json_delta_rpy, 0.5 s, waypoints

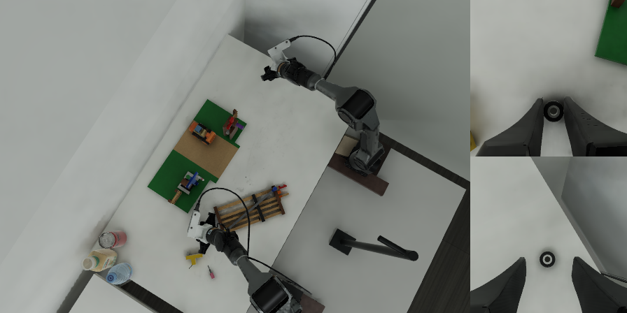R 457 -440 54, 43 -25 -86, -50 -87 0, 44. L 387 227 15, 48 13 -87, 26 -97 0, 19. Camera 291 131 1440, 8 -14 -99, -86 -50 0

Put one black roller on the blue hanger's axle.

{"right": {"position": {"x": 0.0, "y": 0.3, "z": 0.3}, "rotation": {"roll": 0.0, "pitch": -0.1, "yaw": 0.1}}, "left": {"position": {"x": -1.1, "y": -0.9, "z": 41.0}, "rotation": {"roll": 5.7, "pitch": 1.7, "yaw": -6.6}, "grip": 0.00}}
